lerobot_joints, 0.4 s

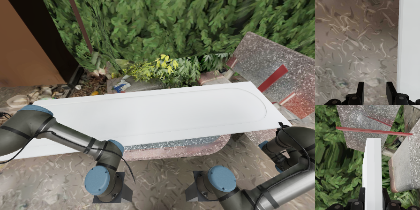R joints -156 -150 -96 61 146 86, 356 -897 100, 98 -20 -7, -7 1 -100, 25. L joints -13 -143 -46 -80 91 71, 307 1086 85, 0 0 -100, 10 -99 0, 35. Camera -129 8 911, 65 0 -76, -1 -100 -1
{"right_j1.pos": -156.2, "right_j2.pos": -149.9, "right_j3.pos": -96.5, "right_j4.pos": 61.2, "right_j5.pos": 145.6, "right_j6.pos": 85.6, "right_grip.pos": 29, "left_j1.pos": -12.7, "left_j2.pos": -143.4, "left_j3.pos": -46.1, "left_j4.pos": -80.0, "left_j5.pos": 91.5, "left_j6.pos": 71.3, "left_grip.pos": 40}

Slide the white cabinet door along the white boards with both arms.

{"right_j1.pos": -156.1, "right_j2.pos": -149.9, "right_j3.pos": -96.5, "right_j4.pos": 61.2, "right_j5.pos": 145.5, "right_j6.pos": 85.6, "right_grip.pos": 27, "left_j1.pos": -12.9, "left_j2.pos": -142.6, "left_j3.pos": -47.0, "left_j4.pos": -79.8, "left_j5.pos": 91.4, "left_j6.pos": 71.2, "left_grip.pos": 41}
